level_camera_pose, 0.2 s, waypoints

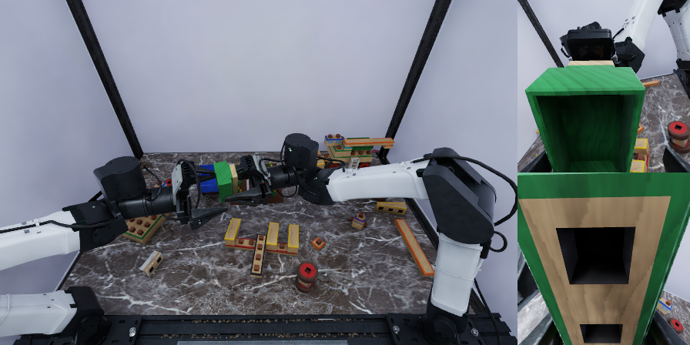R -79 379 390, -96 0 -29, -27 -34 90, 52. L -93 369 370, 96 7 27, 23 33 -92, 85. Camera 660, -1 65 76, 100 1 0
R480595347404500471473466590052 L477592343596507527523533408085

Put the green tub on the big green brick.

R480595347404500471473466590011 L477587343596500529526536411086
